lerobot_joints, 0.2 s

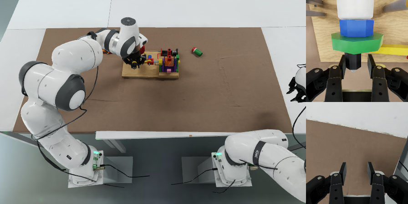R joints 6 -41 -49 -146 -33 113 60, 268 -707 143, 0 -1 -100, -99 -17 0, 42. L joints -46 12 10 -114 -2 127 -27, 516 132 79, -1 1 -100, -3 -100 -1, 40. Camera -179 1 1049, 42 2 -91, 0 -100 -2
{"right_j1.pos": 5.5, "right_j2.pos": -40.9, "right_j3.pos": -49.0, "right_j4.pos": -146.4, "right_j5.pos": -33.0, "right_j6.pos": 113.0, "right_j7.pos": 60.3, "right_grip.pos": 48, "left_j1.pos": -45.5, "left_j2.pos": 12.0, "left_j3.pos": 10.0, "left_j4.pos": -114.3, "left_j5.pos": -1.8, "left_j6.pos": 126.8, "left_j7.pos": -27.2, "left_grip.pos": 45}

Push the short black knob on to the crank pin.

{"right_j1.pos": 5.5, "right_j2.pos": -40.9, "right_j3.pos": -49.0, "right_j4.pos": -146.4, "right_j5.pos": -33.0, "right_j6.pos": 113.0, "right_j7.pos": 60.3, "right_grip.pos": 48, "left_j1.pos": -45.4, "left_j2.pos": 12.4, "left_j3.pos": 9.9, "left_j4.pos": -114.0, "left_j5.pos": -2.5, "left_j6.pos": 126.8, "left_j7.pos": -26.7, "left_grip.pos": 45}
